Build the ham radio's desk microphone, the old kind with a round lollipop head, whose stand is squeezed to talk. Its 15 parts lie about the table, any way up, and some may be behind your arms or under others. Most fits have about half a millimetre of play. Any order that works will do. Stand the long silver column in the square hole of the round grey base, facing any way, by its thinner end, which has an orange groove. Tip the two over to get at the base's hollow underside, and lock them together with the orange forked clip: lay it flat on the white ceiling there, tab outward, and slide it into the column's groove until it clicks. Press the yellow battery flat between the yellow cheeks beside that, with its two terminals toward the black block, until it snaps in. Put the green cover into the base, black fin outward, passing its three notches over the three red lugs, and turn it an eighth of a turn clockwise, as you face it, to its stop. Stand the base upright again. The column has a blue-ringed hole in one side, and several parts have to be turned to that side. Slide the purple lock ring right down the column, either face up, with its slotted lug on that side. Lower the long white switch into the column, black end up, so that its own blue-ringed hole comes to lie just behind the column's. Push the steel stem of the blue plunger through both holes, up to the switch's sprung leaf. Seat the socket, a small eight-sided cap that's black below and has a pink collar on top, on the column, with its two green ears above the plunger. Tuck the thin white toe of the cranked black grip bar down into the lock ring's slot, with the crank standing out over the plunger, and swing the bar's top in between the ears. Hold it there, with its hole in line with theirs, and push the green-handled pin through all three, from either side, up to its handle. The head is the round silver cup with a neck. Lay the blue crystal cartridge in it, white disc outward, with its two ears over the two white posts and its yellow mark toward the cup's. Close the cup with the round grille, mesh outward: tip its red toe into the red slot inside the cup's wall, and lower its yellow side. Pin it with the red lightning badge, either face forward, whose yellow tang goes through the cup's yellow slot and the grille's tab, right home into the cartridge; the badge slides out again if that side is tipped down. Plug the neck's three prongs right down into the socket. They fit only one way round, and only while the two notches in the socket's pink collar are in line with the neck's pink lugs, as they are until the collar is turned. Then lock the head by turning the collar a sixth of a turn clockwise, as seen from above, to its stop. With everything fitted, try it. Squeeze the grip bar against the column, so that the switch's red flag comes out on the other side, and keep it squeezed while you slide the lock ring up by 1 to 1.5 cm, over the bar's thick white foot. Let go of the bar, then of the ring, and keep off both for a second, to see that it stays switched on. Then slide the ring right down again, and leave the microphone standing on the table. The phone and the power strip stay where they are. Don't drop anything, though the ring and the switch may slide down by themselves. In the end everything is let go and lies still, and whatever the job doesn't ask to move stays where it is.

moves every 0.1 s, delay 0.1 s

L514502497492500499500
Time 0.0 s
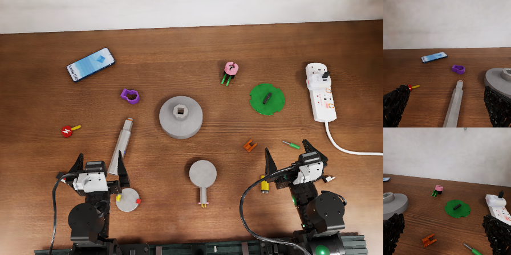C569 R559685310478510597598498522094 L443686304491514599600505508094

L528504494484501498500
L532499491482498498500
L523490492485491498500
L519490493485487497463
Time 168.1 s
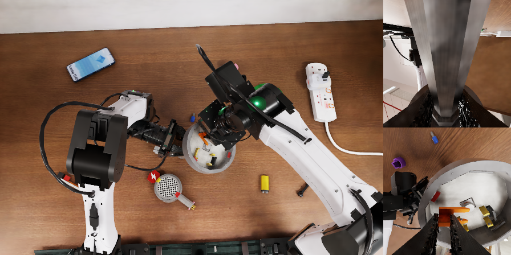C569 R507677314460591509562535429012 L505701310593516468533500595030

R502487498503500502490
R501488498503500502490
R501490499
R501495499
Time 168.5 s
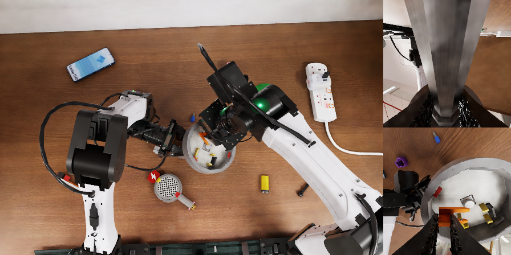C569 R508675314459590511561537430012 L505701310593516468533500595030

R500498500
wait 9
R500501501502501499490
R500504501503502498490
R499507501503502499490
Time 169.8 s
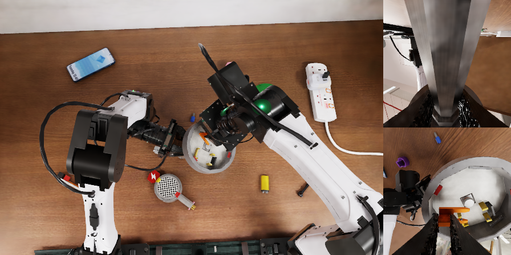C569 R508674314459590512561538430012 L505701310593516468533500595030

R499511502
R500515500
R499516499
R498517500
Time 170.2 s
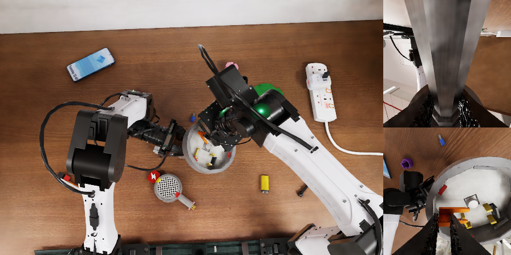C569 R507674314458590516560540431012 L505701310593516468533500595030

R499517500
R500516499498500498490
R501514499497500498490
R501513499497500498490
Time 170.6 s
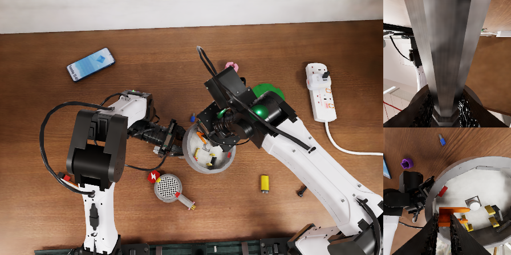C569 R506675314458589517560541431012 L505701310593516468533500595030

R501513499498500498490
R501513499498500498490
R501512500
R500508500
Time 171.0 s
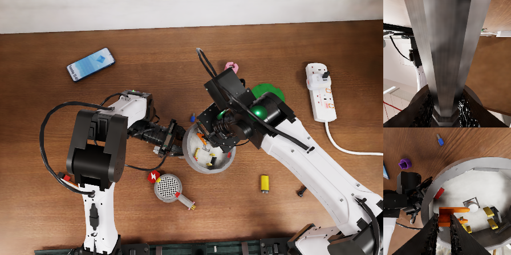C569 R506677314459590516561540431012 L505701310593516468533500595030

R499506501
R500505501
R500504500
R500502500
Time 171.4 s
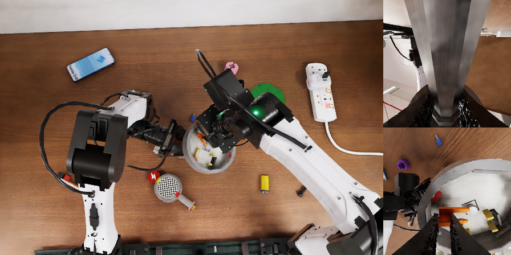C569 R506678314460590515561539431012 L505701310593516468533500595030

hold
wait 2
R499501501
R498502501
R498504501
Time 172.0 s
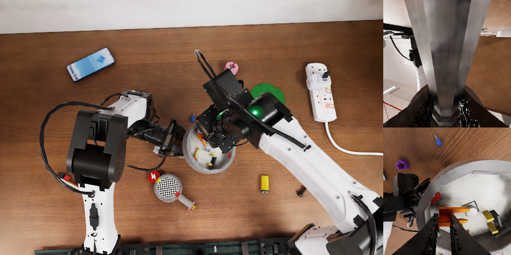C569 R506679314460590515561539431012 L505701310593516468533500595030

R498506500
R498506500
R498506500
R498505500
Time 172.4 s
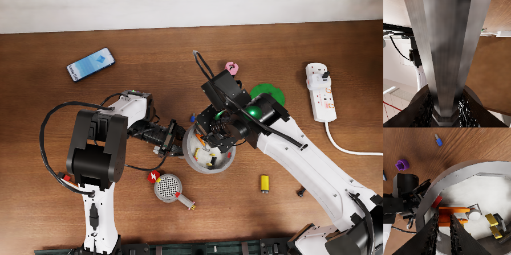C569 R505680315460590516561539431012 L505701310593516468533500595030

R499505499
R499503499
R500502499
hold
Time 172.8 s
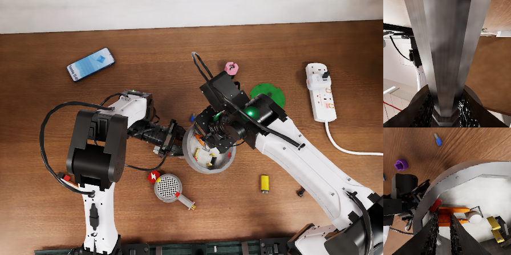C569 R505681315460590515561539431012 L505701310593516468533500595030

hold
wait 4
R500501499
R501501498
R501502498
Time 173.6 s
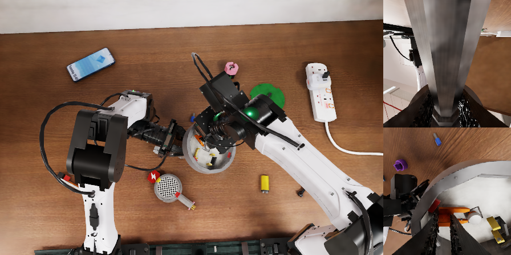C569 R505682315460590515561538431012 L505701310593516468533500595030

R502501497
R503501496
R504502495
R505503494
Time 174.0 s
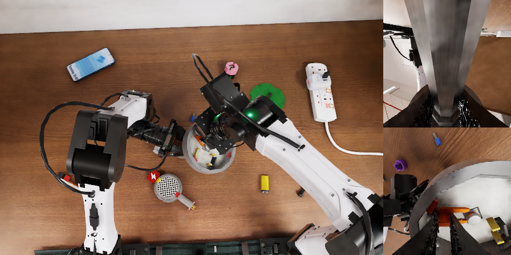C569 R505682315460590516561539431012 L505701310593516468533500595030

R505503493
R506503493
R505503493
R505503495
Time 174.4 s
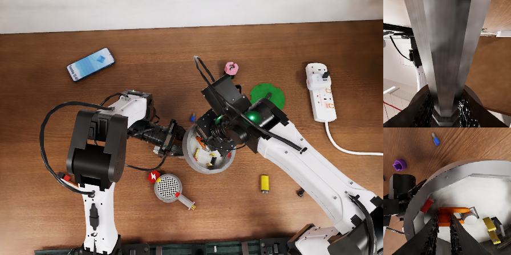C569 R506682314459590516561539431012 L505701310593516468533500595030

R504502496
R503502496
R503502496
R503502496
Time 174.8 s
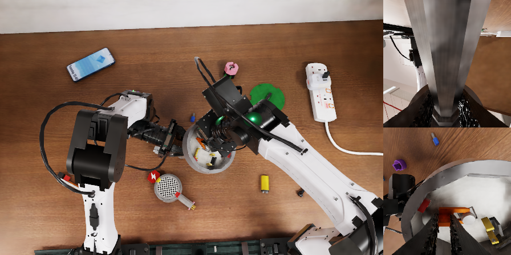C569 R506683313459590516561540431012 L505701310593516468533500595030

R503502497
R502501498
R502501499
R502500499
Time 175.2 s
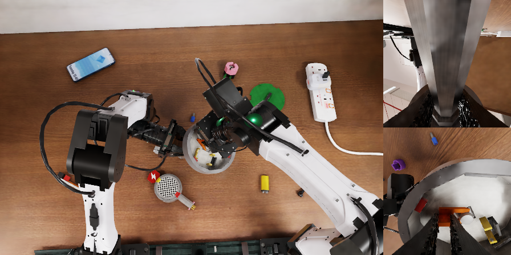C569 R506683313459590516561539431012 L505701310593516468533500594030

hold
R501499499499499500514
R500499500499499501500
R501496500
R501492500500498502490
R500492500500498502490
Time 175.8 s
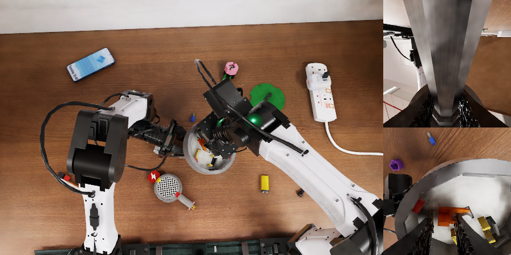C569 R507684312460591514561538430022 L505701310593516467533500594030

R498491502501499502495
R498491503501499503500
R498491503501499503500
R498491503501499503500
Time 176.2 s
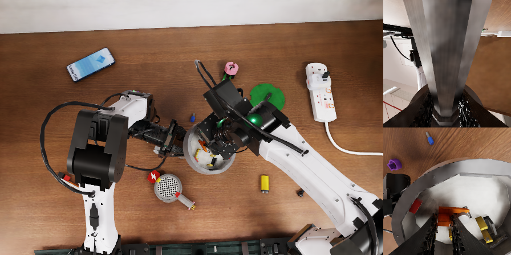C569 R507684312461591514562537431015 L505701310593516467533500594030

R498491503501499503500
R498491503
R497491503
R497492503
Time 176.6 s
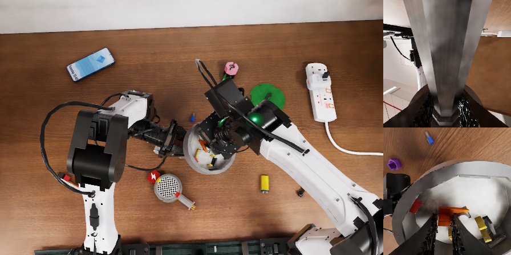C569 R508683312460591513562537431015 L505701310593516467533500594030

R497494503
R498495502
R498496502
R498496502
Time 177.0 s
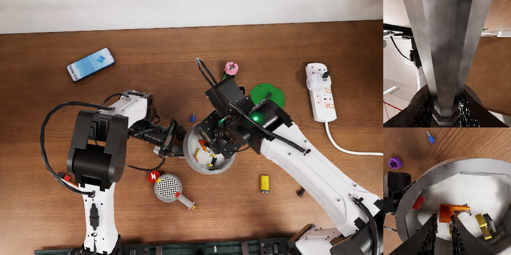C569 R507682312459591513562538431015 L505701310593516467533500594030

R499498501
hold
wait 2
R501500500501500500506
R502501499501501500506
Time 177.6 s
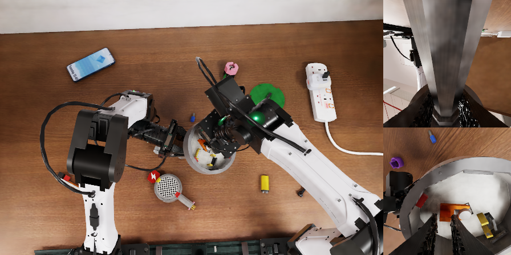C569 R507682312459590513562538431016 L505701310593516467533501594030

R503501498501501500510
R504503496500501500507
R505507495499501499510
R506510494498501499507
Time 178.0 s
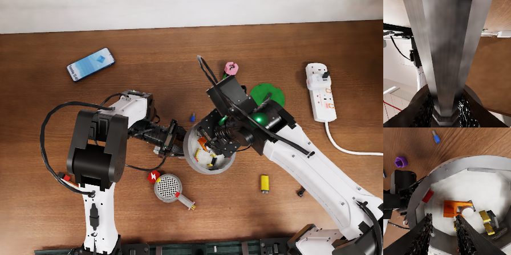C569 R507680312457589516561541432029 L505701310593516467533501594030

R507512493498501499510
R508512492498501499507
R508512492498501499510
R507512492497501499507
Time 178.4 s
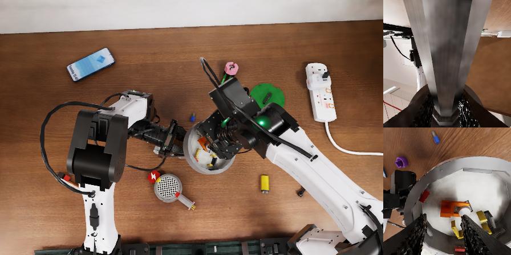C569 R508680311457589516561542432042 L505701310593516467533501594030

R506512493497501498500
R504511494497500498500
R504510495497500498500
R504510495497500498500
R504511495497500498500
R503511496
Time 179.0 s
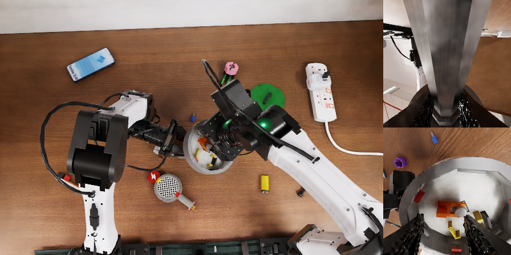C569 R509681311457589516560541432046 L505701310593516467533501594030

R501509498
R499506500
R498506500
R498507500
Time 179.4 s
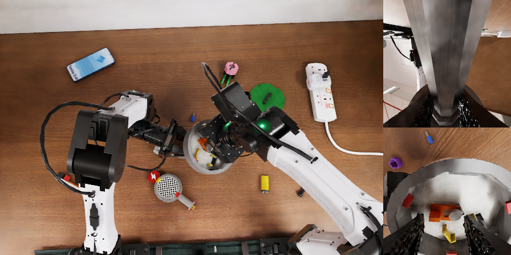C569 R509683310458589515561540431046 L505701310593516467533501594030

R499507500
R499506499
R499505500
R499504500
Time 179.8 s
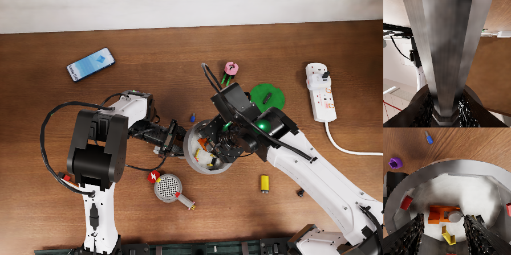C569 R509684310458589515561540432046 L505701310593516467533501594030

R498504500
R498504500
R499504500
R499504500
R499504500
R499504500
R500503500
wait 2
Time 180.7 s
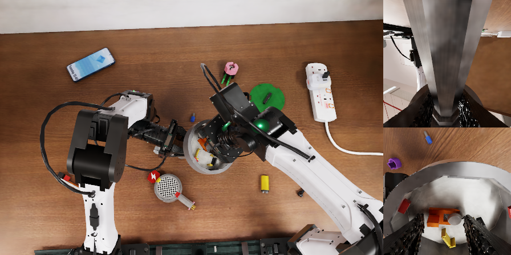C569 R509685310458590514561540431046 L505701310593516467533501594030

hold
R501501499500501500495
R501501499500501500495
R502501498500501500490
R502499498501500501490
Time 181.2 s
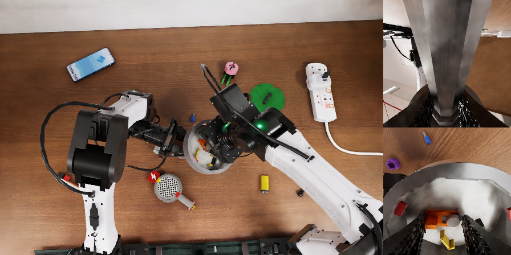C569 R509685310458590514561539431040 L505701310593516467533501594030

R503499497501500501490
R502499497501500501490
R501499498501500501490
R501499498501500500490
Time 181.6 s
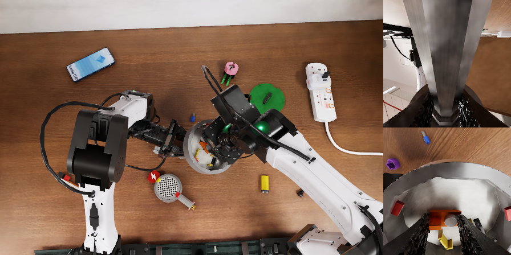C569 R510686309458590514561539431032 L505701310593516467533501594030

R501498499501500500490
R501498499501500500495
R501498499501500501495
R501498499500500501495
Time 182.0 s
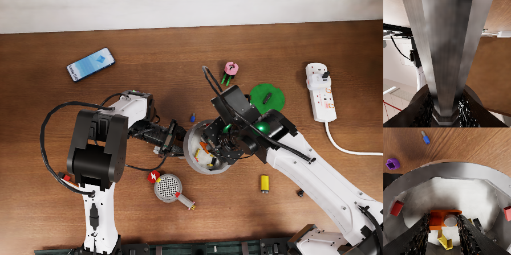C569 R510686309458590515560540431032 L505701310593516467533500594030

R501498499500500500505
R500498499
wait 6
R500498501
R500499501501500500514
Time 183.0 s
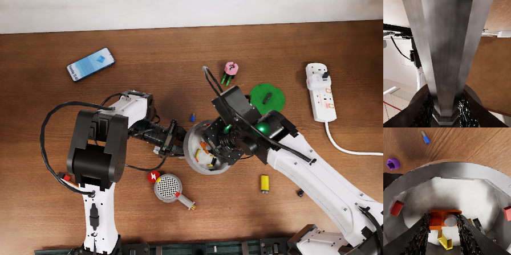C569 R510686309458589515560540431032 L505701310593516467533500594030

R500500500500500500507
hold
hold
R499492504502500501500
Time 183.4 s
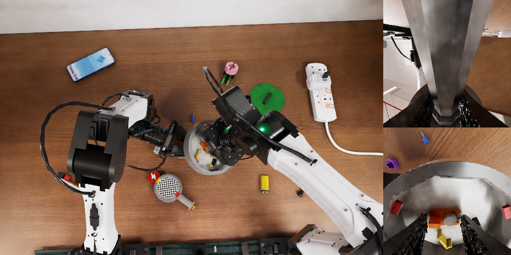C569 R510686309458590514560539431039 L505702310593516467534500594030

R500484507503501502500
R501483506503501502500
R501484504503500502500
R508482498501500501500
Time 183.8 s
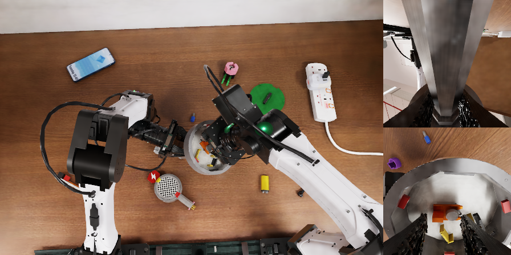C569 R510683309458589515560540431039 L505702310593516467534500594030

R513477494500499500500
R508479498
R500484503503498503500
R497492504502499502500
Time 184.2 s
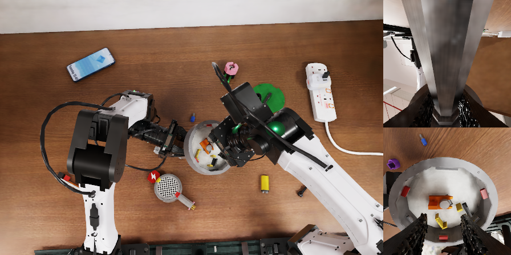C569 R514679306459590514560538430039 L505702310593516467534500594030

R498496503
R498496503
R498496503
R498496503
R499498502
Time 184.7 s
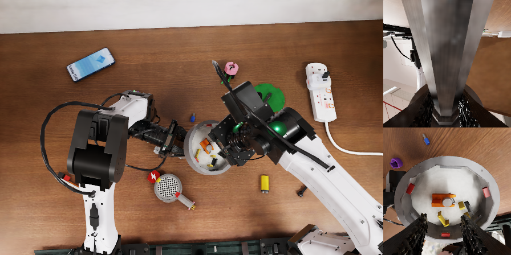C569 R514678307458590514560539430039 L505702310593516467533500594030

R499499502
hold
hold
R500502500
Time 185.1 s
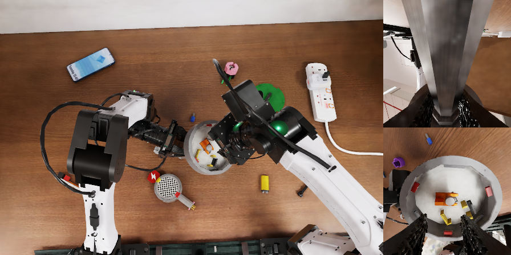C569 R514677307458589515560540431039 L505702310593516467533500594030

R500502500
R513495495499494495500
R525488491499487490500
R519488495502488493500
R519489497505485493516
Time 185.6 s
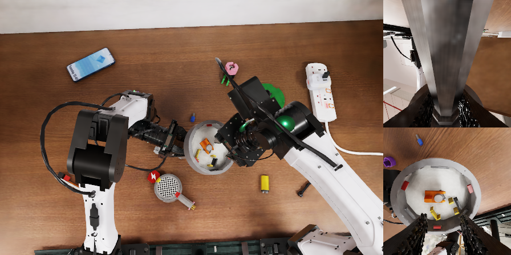C569 R520673305463592510567534434039 L505702310593516467533500594030

R527493491503483490516
R534501488501481488508
R534511488502480487500
R528514491502483489500
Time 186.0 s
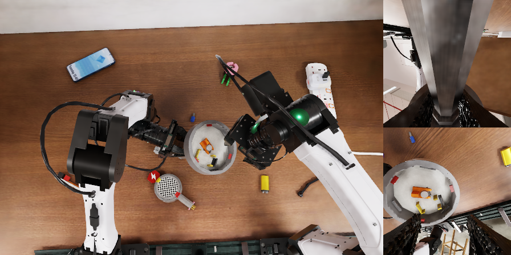C569 R527672301469595503578527444054 L505702310593516467533500594030

R530522489502483488500
R534528487502482488500
R530526488502485489500
R529529489502485489500
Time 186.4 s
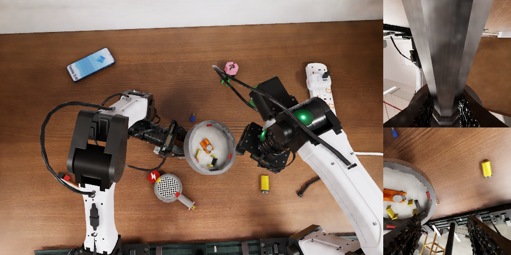C569 R535678298478597499588520457054 L505702310593516467533500594030

R528534490503486489500
R528537491502486489500
R528539491502487489500
R527540492502487490500
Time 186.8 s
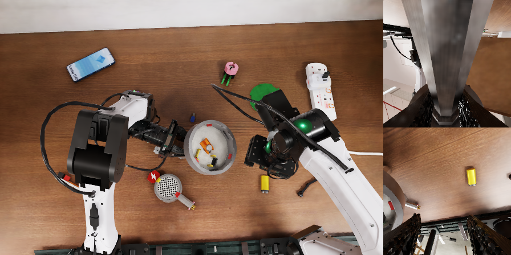C569 R542688296486599497594513470054 L505702310593516467533500594030

R526540490502488490500
R524537491502489490500
R522532491501490491500
R520528493501492492500
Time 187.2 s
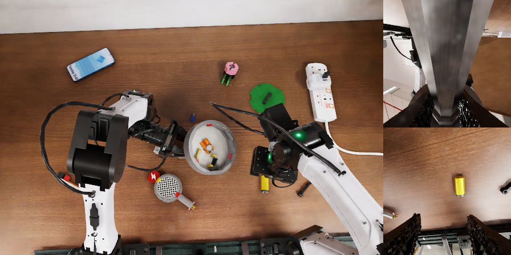C569 R548700294492600497598507481054 L505702310593516467533500594030

R517524494501493493500
R515520494501495494500
R512516494501496495500
R510514495501498496500
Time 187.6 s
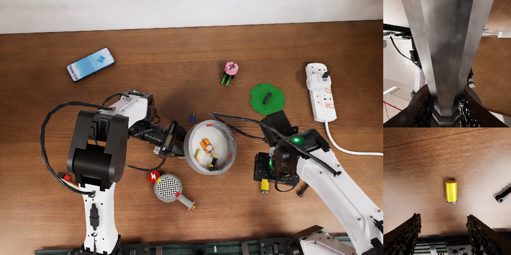C569 R552707293496600497599503487054 L505702310593516467533500594030

R508513497501498496500
R507513497501499496500
R506514497501500497500
R506515496500500497500
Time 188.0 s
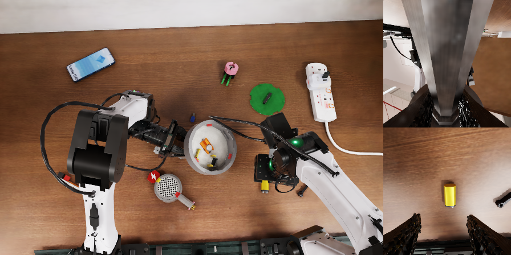C569 R552709294497600499599503489054 L505702310593516467533500594030

R506514495500500497500
R507511495499500496500
R507509494499500496500
R507508495499500496500
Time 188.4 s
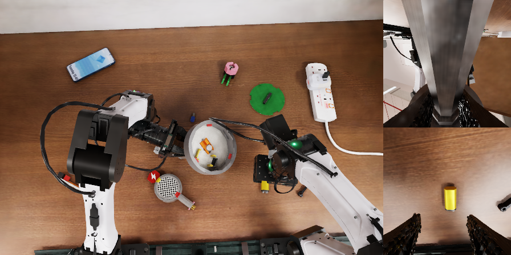C569 R552711294497600500599503489054 L505702310593516467533501594030

R506508495499500496500
R506508494499500496500
R505506496499500497500
R503504498
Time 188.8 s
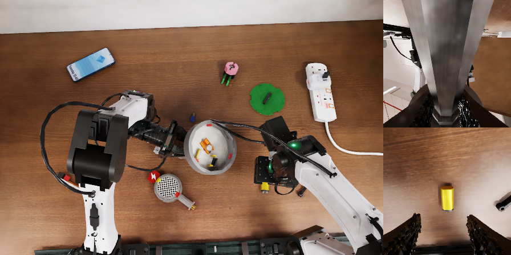C569 R553712293499600500599501489054 L505702310593516467533501594030

R501502499
hold
hold
hold
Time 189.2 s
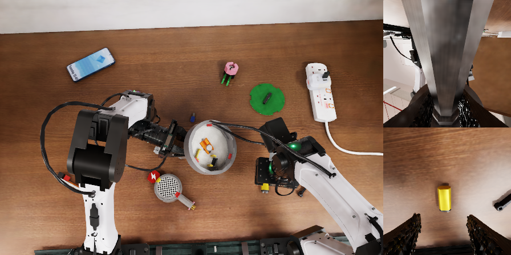C569 R554713293500600499599500489054 L505702310593516467533501594030

hold
R500509500500499500500
R500517500500497500500
R500514497498497500500
R500513497498497500500
R499513500500497501500
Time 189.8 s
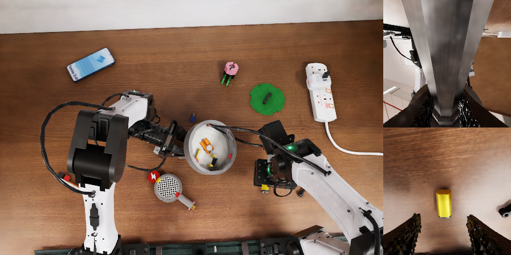C569 R554718293500600499600500490054 L505702310593516467533501594030

R500513498499497500500
R500511497499497500500
R499509499
R499509499
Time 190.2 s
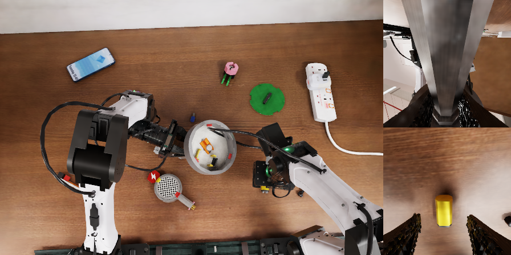C569 R554722293500600500600500492054 L505702310593516467533501594030

R500508498
R500508498
R500507499
R500505499
